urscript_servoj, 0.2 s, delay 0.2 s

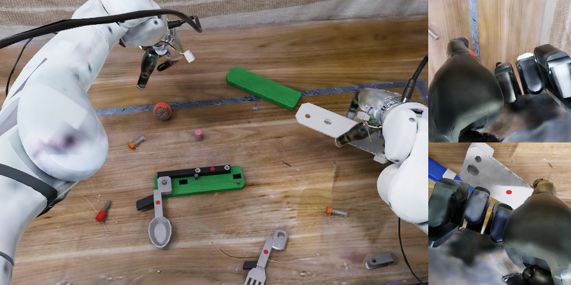R joints -35 -49 -20 -135 -69 -67 78, 514 -287 161, 16 21 -96, -79 62 0, 52, tips -15 -129 247, -14 -193 248, 5 -144 145, 30 -140 147, 46 -147 132. L joints -43 -1 133 -21 9 -30 -21, 743 75 135, 19 57 -80, 80 -56 -21, 64, tips -53 129 237, -52 204 234, -22 150 141, 1 149 140, 15 160 128. Camera 29 42 881, 57 -9 -82, -15 -99 0
servoj([-0.6151, -0.8561, -0.3455, -2.3598, -1.2057, -1.1623, 1.3669]) # right
rq_move(115) # right
set_thumb([-0.015, -0.129, 0.247]) # right
set_index([-0.014, -0.193, 0.248]) # right
set_middle([0.005, -0.144, 0.145]) # right
set_ring([0.030, -0.140, 0.147]) # right
set_little([0.046, -0.147, 0.132]) # right
servoj([-0.7474, -0.0225, 2.3165, -0.3646, 0.1535, -0.5208, -0.3740]) # left
rq_move(82) # left
set_thumb([-0.053, 0.129, 0.237]) # left
set_index([-0.052, 0.204, 0.234]) # left
set_middle([-0.022, 0.150, 0.141]) # left
set_ring([0.001, 0.149, 0.140]) # left
set_little([0.015, 0.160, 0.128]) # left

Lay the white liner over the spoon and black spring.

servoj([-0.5210, -0.8087, -0.4865, -2.3723, -1.1943, -1.1084, 1.3404]) # right
rq_move(233) # right
servoj([-0.8109, 0.0376, 2.3160, -0.7463, 0.0750, -0.2599, -0.4719]) # left
rq_move(78) # left
